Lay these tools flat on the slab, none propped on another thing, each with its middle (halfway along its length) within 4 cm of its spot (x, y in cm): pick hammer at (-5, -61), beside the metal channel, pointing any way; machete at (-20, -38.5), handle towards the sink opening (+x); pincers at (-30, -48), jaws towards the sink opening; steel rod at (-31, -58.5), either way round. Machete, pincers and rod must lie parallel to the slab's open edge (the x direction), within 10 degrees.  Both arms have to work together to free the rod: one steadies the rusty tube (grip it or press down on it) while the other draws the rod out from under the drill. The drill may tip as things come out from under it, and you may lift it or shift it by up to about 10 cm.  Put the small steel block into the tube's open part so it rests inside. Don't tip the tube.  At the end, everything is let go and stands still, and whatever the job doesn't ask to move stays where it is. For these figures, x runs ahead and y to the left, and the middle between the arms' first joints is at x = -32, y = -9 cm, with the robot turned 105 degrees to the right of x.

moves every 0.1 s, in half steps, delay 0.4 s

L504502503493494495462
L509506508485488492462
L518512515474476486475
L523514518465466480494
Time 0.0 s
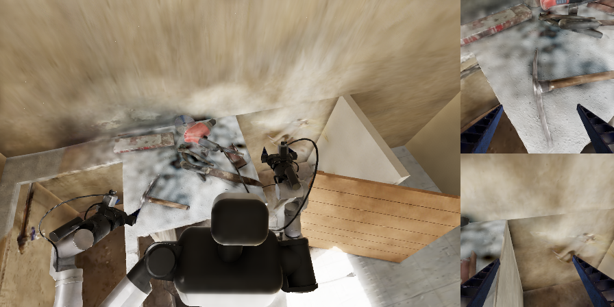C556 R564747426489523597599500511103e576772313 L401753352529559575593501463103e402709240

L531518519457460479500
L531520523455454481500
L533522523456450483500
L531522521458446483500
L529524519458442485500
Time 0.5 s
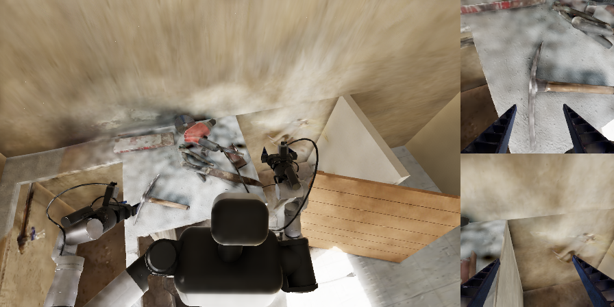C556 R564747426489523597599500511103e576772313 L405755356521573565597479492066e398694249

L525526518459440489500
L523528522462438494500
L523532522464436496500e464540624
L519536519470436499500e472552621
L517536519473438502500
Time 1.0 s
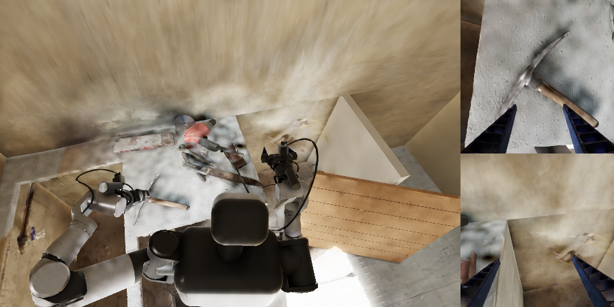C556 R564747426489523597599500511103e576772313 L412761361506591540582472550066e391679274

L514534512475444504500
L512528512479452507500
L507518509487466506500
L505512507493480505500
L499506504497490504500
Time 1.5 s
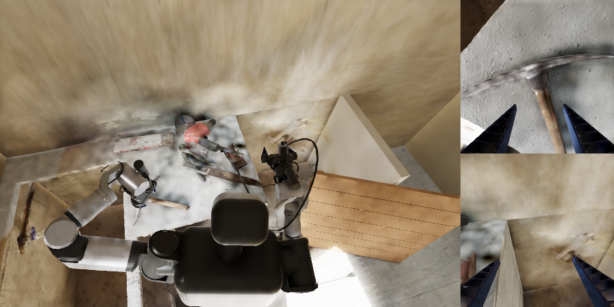C556 R564747426489523597599500511103e576772313 L417770364491599512538493592066e386686301

Le503492505
Le502490498
hold
hold
hold
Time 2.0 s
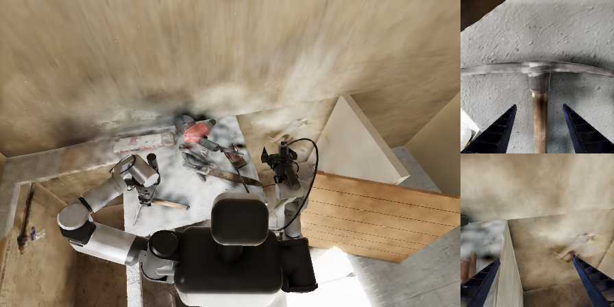C556 R564747426489523597599500511103e576772313 L418773365486599503522500598066e388691312

hold
hold
hold
hold
L500514502
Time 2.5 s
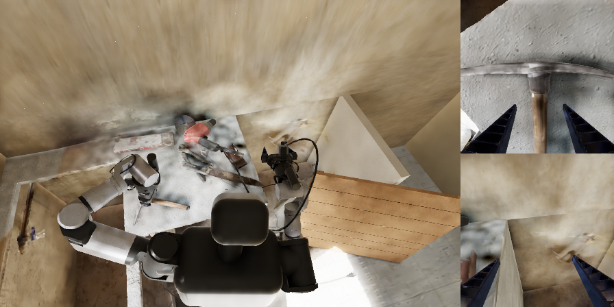C556 R564747426489523597599500511103e576772313 L418773365486599503522500598066e388690312

L500530502500502498500
L498538500
L496536497
L498522498500500500460
L499508496500500500460
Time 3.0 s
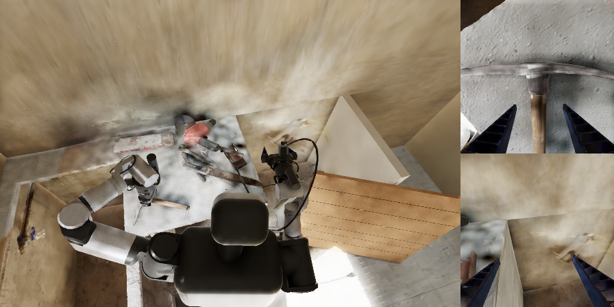C556 R564747426489523597599500511103e576772313 L418776366487599504522499598066e388690313

L501502496498500500460
L500502498498500500467
L500502498500500500477
L500502498500502502477
L500502498500500502477
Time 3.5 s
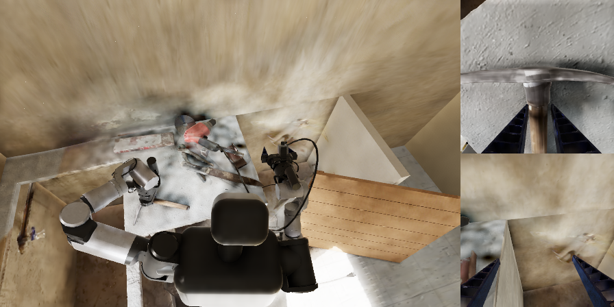C556 R564747426489523597599500511103e576772313 L417780366487599504522499598024e388691313

L500488498
L500474498
L502466502
L499466506
L499478506
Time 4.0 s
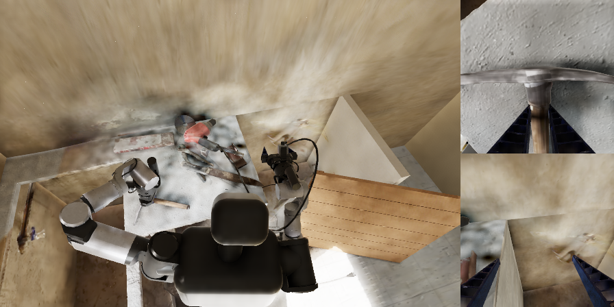C556 R564747426489523597599500511103e576772313 L417780366487599503521500598024e388691313

L499488506
L499494504
L499494504
L499494504
L499494504
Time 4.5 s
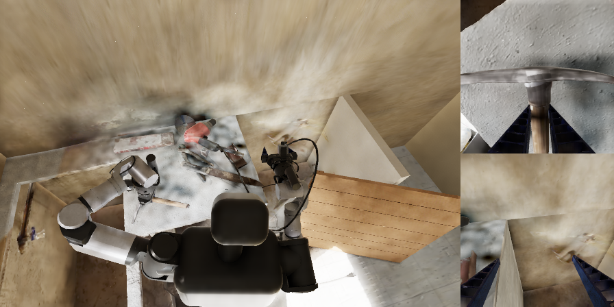C556 R564747426489523597599500511103e576772313 L417775365487599503522500598024e388690312

L499496504
hold
hold
hold
hold
L496498512498510498490
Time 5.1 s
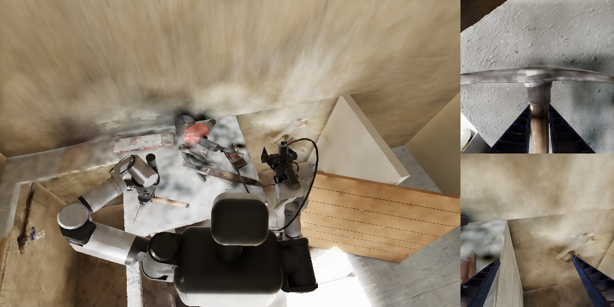C556 R564747426489523597599500511103e576772313 L417774366487599504522499598024e388690313

L494496523498520498490
L490490547500534498490
L488488561500546498490
L484488574500554498490
L483490578498558498490
L483494582500558498490
L483500582502556498490e529504549
L481510580502558500490e531506549
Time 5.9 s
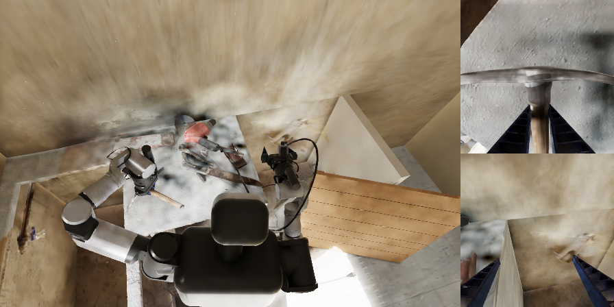C556 R564747426489523597599500511103e576772313 L414772378490599506555500583024e390691318

L481516582504558501490
L483520568504550501490
L485520554504544501490
L492522539502528500490
L495524530502512500490
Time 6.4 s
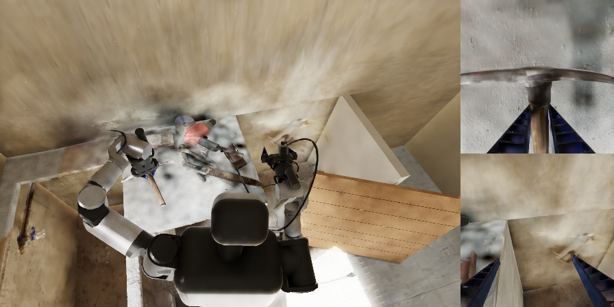C556 R564747426489523597599500511103e576772313 L410772398496599511592499540024e396694330

L498530514
L497534506
L498524500
L500510500
L500506500
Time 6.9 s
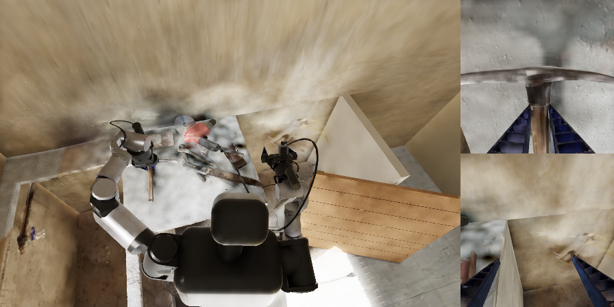C556 R564747426489523597599500511103e576772313 L407777407498599514598499518024e401699337

L500506500
L500506500
L500506500
L500504500
L500504500
L500502500
L500500500
L500500500500500500520
L500502500500500500520
L500502498500500500517
L500500498
hold
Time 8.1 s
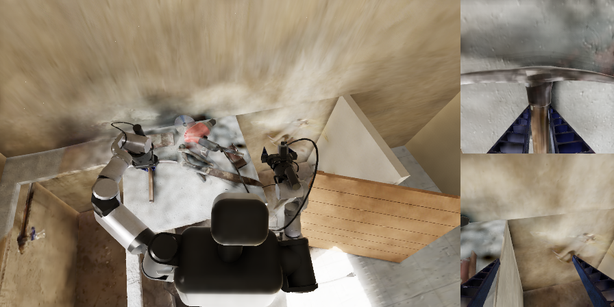C556 R564747426489523597599500511103e576772313 L407780407498599514598499518026e401700337

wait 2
L501480496
L501458496
L524446500498492498521
L546446501499486494521
L581452503498468488512
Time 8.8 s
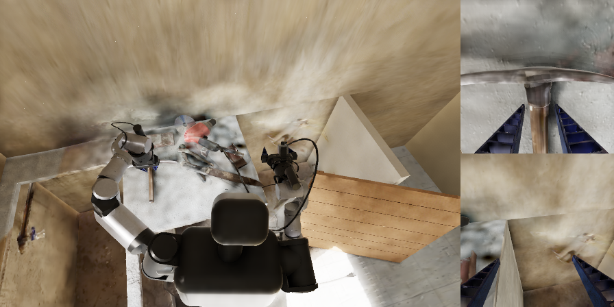C556 R564747426489523597599500511103e576772313 L407779407498599513598500518043e401699337

L603458502495454483500
L623464502491450480500
L625464502489448480500
L627470502489446482500
L625476502487446482500e546482528
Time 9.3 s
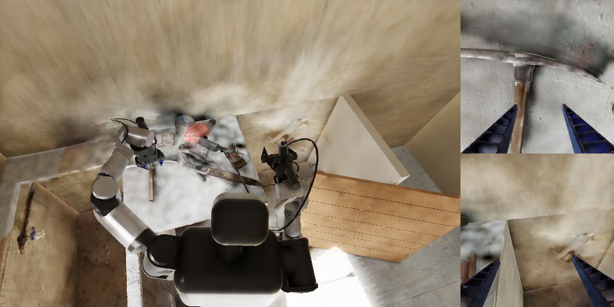C556 R564747426489523597599500511103e576772313 L421767406503599510591493542064e405695339

L628490500484450483500e548486528
L623500504486450488500
L621510501484450487500
L613514500484452487500
L591522500487464490500
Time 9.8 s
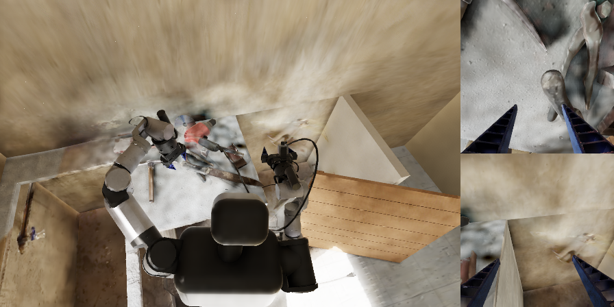C556 R564747426489523597599500511103e576772313 L453761406516599503556489582064e415693346

L571526499491476492500
L541532498496488497500
L520538499
L509526497
L507510497
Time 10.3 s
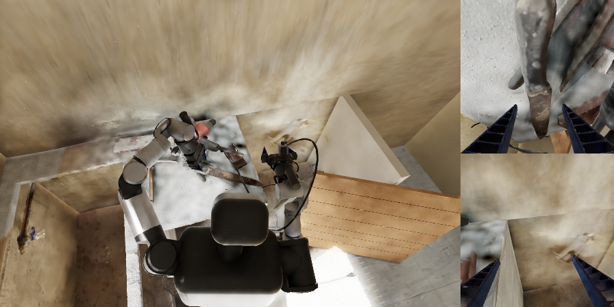C556 R564747426489523597599500511103e576772313 L479765406526597498521496598064e425695352

hold
hold
hold
L515514496500502498500
L528528492
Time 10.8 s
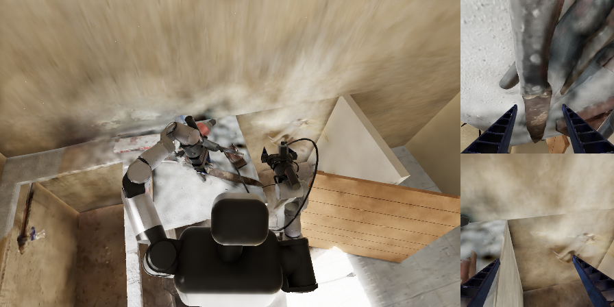C556 R564747426489523597599500511103e576772313 L482770406526597498520497598064e427697353

L524540490
L515540494
L507526497498502502460
L505510497498502500460
L500500500500500500460
L498500500500500500460
L498500500500500500460
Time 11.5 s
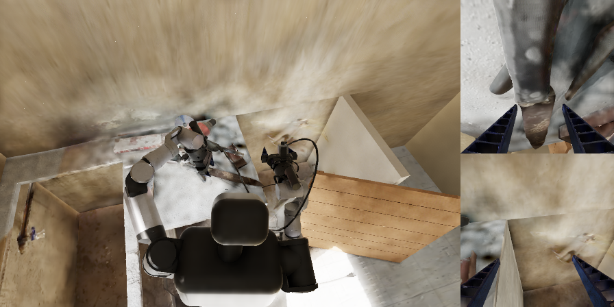C556 R564747426489523597599500511103e576772313 L486777405526596498521497598051e428700354

L498500500500500500460
L498486500
L498472500
L502464502
L506462503
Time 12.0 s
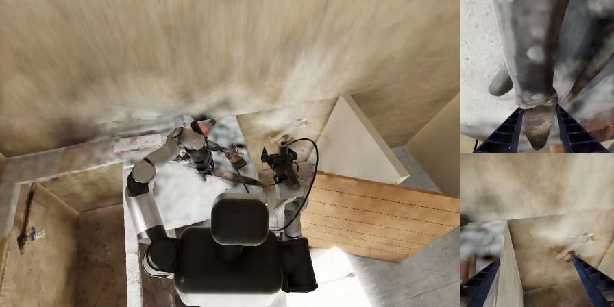C556 R564747426489523597599500511103e576772313 L486778404526596497521497598046e429700354

L503476505
L503486505
L504494503
L504494503
L504494503
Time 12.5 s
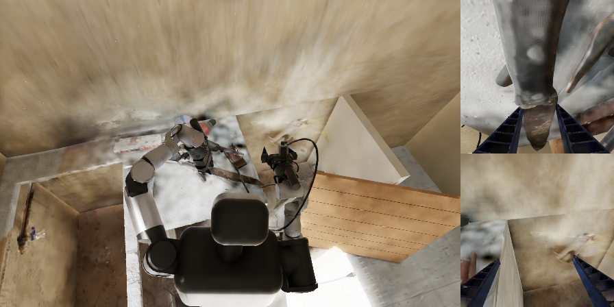C556 R564747426489523597599500511103e576772313 L486772404526597497521497598046e428698354

L504494501
L502496500
hold
hold
hold
L486500488500492500490
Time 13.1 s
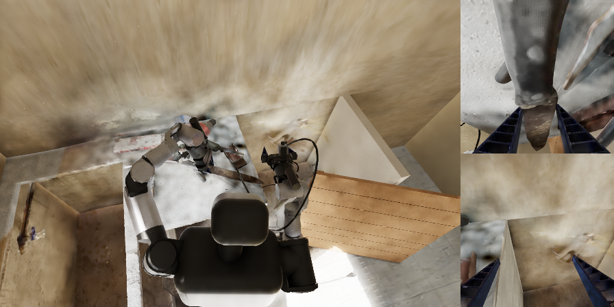C556 R564747426489523597599500511103e576772313 L486771405526597497521497598046e427697353

L472500475500484500490
L446504455502474500490
L435506437500466500490
L428508421500466500490
L432508416500466498490
L436508409498478498490
L440508407498490498490
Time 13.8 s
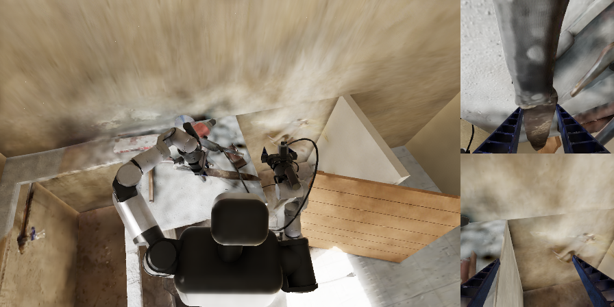C556 R564747426489523597599500511103e576772313 L477770397527596503501496600046e415693345

L442510406501492496490
L444508406501490496490
L445508402499492496490
L447508404499492496490
L455514418499492496490
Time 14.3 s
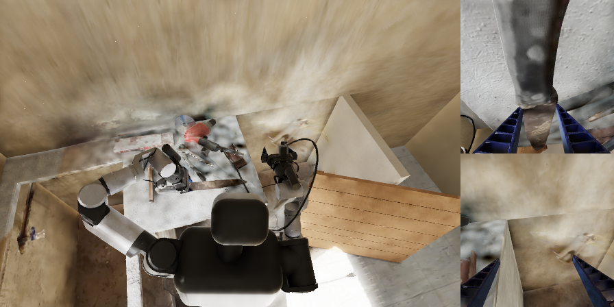C556 R564747426489523597599500511103e576772313 L460771376528596510482495598046e395689323

L463518429500494498490
L473528451
L483534465
L488536476
L487536478
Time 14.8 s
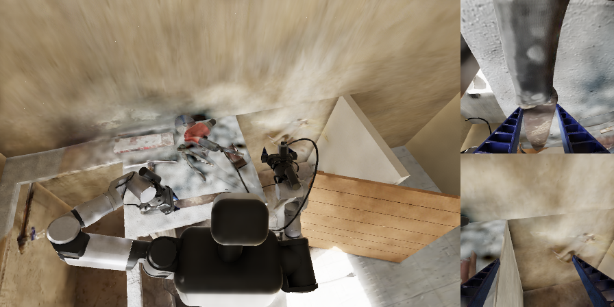C556 R564747426489523597599500511103e576772313 L447773355530595512475495597046e386687299

L494522485
L499508492
hold
hold
hold
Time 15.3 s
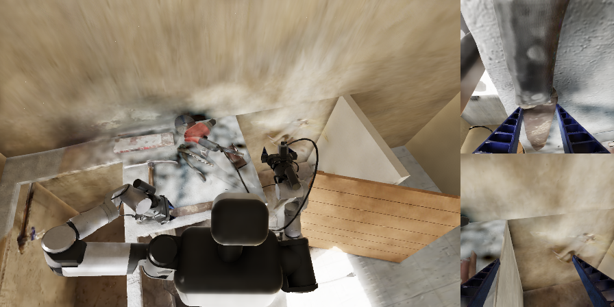C556 R564747426489523597599500511103e576772313 L444780350530595512474496597046e385687292

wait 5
R482496497498498500460 L498502500498500500520
R462492494494496497460 L498502500500500500520
R427480490490490496460e511478542 L494478499500500500517
R401472488489488494473e512466561 L493454495
R383468485487486490485 L484436510506510501460
R369468483485482492495 L475430518510520500460
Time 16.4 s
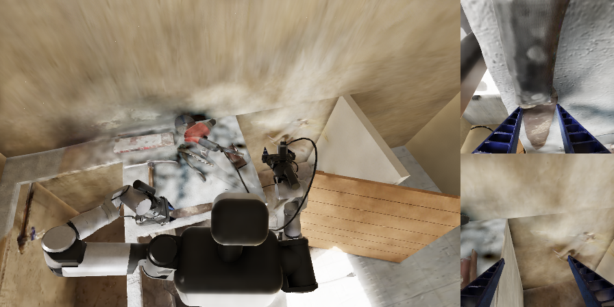C556 R561747426488526596599499512071e575770316 L444781350530595512474496597063e385687291

R363470484485482494500e466442586 L478450521522542502460
R365478484485484494500e467436580 L485474518532562503468
R367488483484482489500 L490486511532568503481
R365492482483480491500 L488486512534566503500
R365498482483482493500e443438550 L486486512536566506500
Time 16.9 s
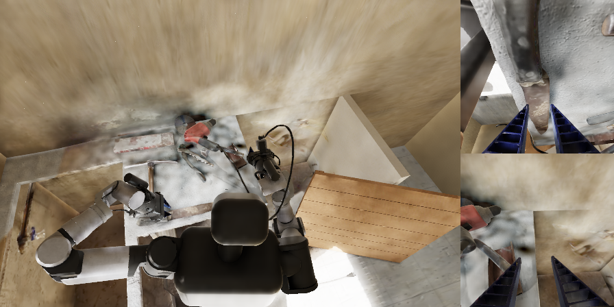C556 R531740422478539589597497525044e570761332 L440767351532594514492488599020e385687285

R367504481483482493500e448434544 L486484512538566506500
R371514483483480491500 L488484512537566508500
R369524483481480491500 L486486514537564510500
R379548487483480493500 L485484516539564510500
R432536493490488496500e490470513 L490490511523536506500e499508492
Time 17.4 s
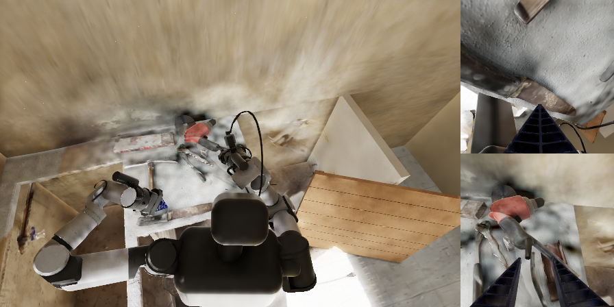C556 R498739417468554578591496540044e557747346 L438764353539590521553459575000e385689281

R440550494489490494500e498468514 L491490509523534506500
R437578504487486492500 L488488512537554512500
R431614499483480493500 L485484516542562513500
R469576501488490496500e504496503 L491490509523536508500e499510496
R474568510492496497500e503486507 L491490509523534508500
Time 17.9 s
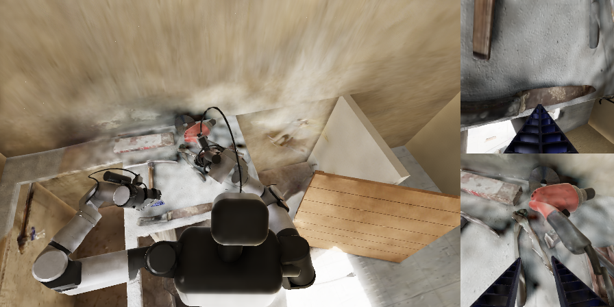C556 R472748414460564566584497554044e546738350 L435761356544586527582450527000e384691278

R483536516e503484509 L495494507519526507500e499508494
R477560515496496497500 L491490509525532508500
R474550524 L488488512540552515500
R488538514e493482505 L491490509527532508500e499512492
R490522515e494472509 L492490509525532508500
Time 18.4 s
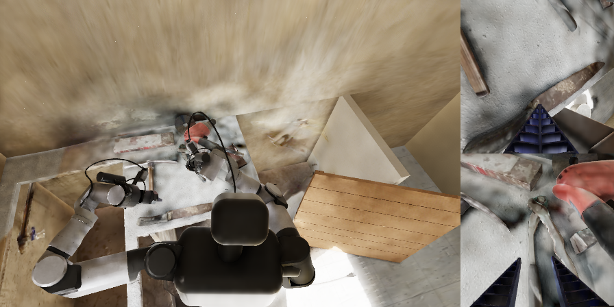C556 R461767415457571555579500562044e544735351 L432758359548582532588457481000e384694276

R495510515 L490488513538548516500
R501508506 L485486516542550517500
L490490511530536513500
Re506476511 L493492507519520507500
Re508472511 L495496503512514504500
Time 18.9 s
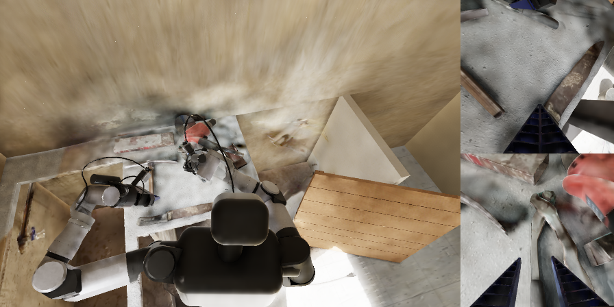C556 R457775419456571554578500563044e542732351 L430756362552577537575480436000e384697274

R505498505 L496498501508510503500
L498498500504504503500
hold
hold
hold
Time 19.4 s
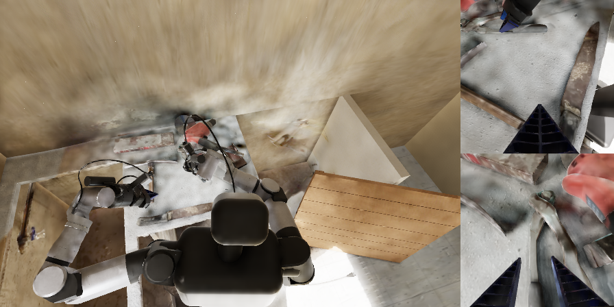C556 R457775420456571555578500563044e542729352 L429754364554574539560498420000e384700272

hold
hold
hold
hold
R492512509
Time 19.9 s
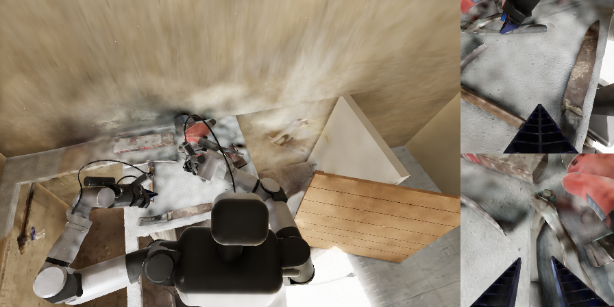C556 R457775419456571554578500563044e542729352 L428754364554575539560499420000e384701272

R487522518498498498500
R485528518
R487526520
R492516511500502500460e488486500
R500506502500502500460e501488504
R506500503502500498469
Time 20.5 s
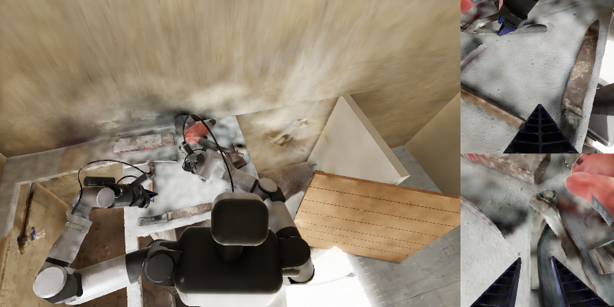C556 R454778422456572554577500564044e540728352 L429754364554575539560499420000e384701272

R500500500500498500479
R500500500500500500479
R500500502500500500479
R500486502
R500472500
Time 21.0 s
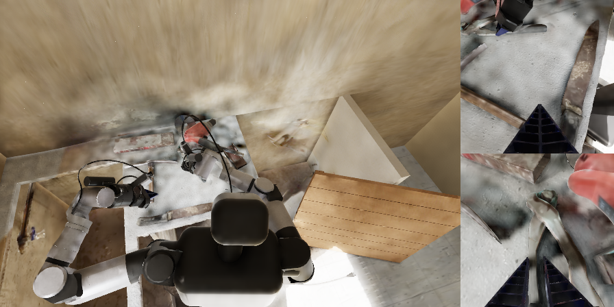C556 R453780423456572554577500564021e537726352 L429754364554575539560499420000e384701272

R498464502
R496462501
R496476501e505476507
R498488502e503482505
R499494504
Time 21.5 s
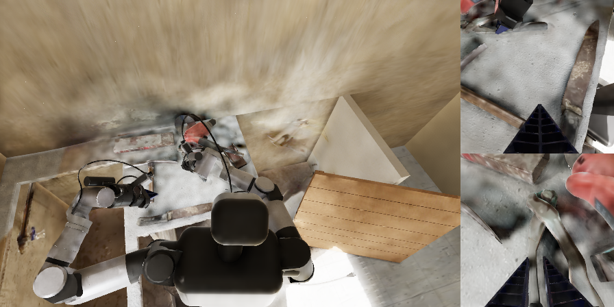C556 R454777423457572553577500563021e537725352 L428754364554575539560499420000e384701272

R500494502
R498496502
R498496502
R498496502
hold
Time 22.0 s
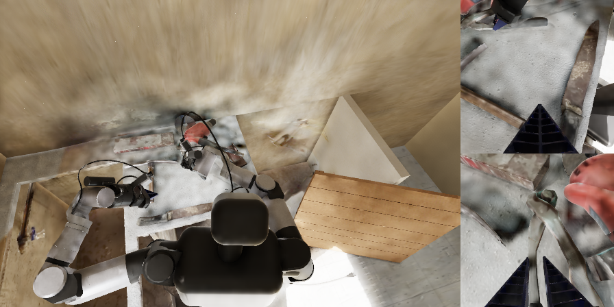C556 R454775423456572553577500563021e538722353 L429754364554575539560499420000e384701272

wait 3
R505498485498492498490
R511496471497482495490
R522494449495468495490
R529492432495458495490
R531494418495452495490
R531494410495448495490e574502508
R535498408496444499490e575508502
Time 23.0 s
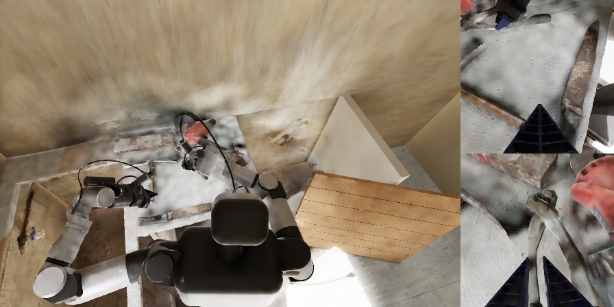C556 R456773418451574546568499573021e544722354 L429754364554575539560499420000e384701272

R537502409498444502490
R540510403497442504490
R539510399497440508490
R536514415496448510490
R530514430498456510490
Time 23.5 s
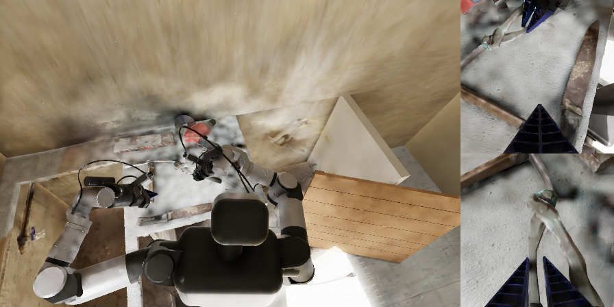C556 R464772396438577517526500597021e562724356 L429754364554575539560499420000e384701272

R520516451499472506490
R514520466497486504490
R507526481498494502490e508530487
R504532488e502530488
R499520492
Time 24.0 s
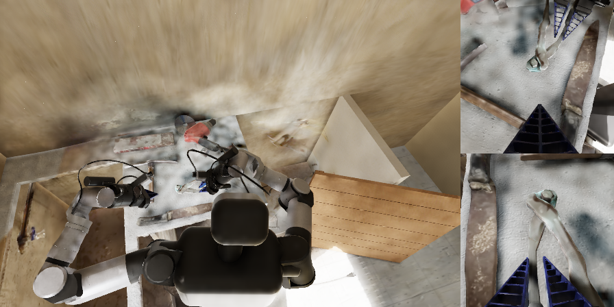C556 R472775377432572488483499598021e573731353 L429754364554575539560499420000e384701272

R499508496
R499502496
R499502496
R499502494
R499502494
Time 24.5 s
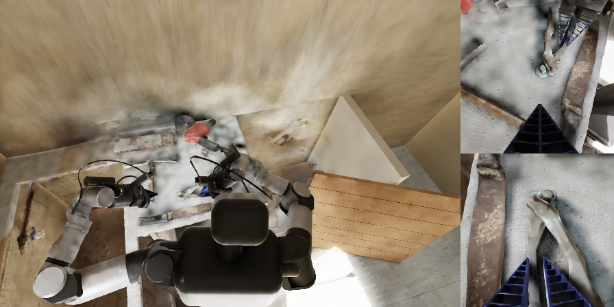C556 R473780375432572487480499598021e574735351 L429754364554575539560499420000e384701272

R499500496
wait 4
R500500498500500500518 L515498508502500498500
R500500498500500500518 L532496515503500496500
R510480502500500500515 L563494524505500495500
R519460505 L582492531507500493500
R538434514500504498507 L596492534508502491500
R552422518500506498507 L598492534506502491500
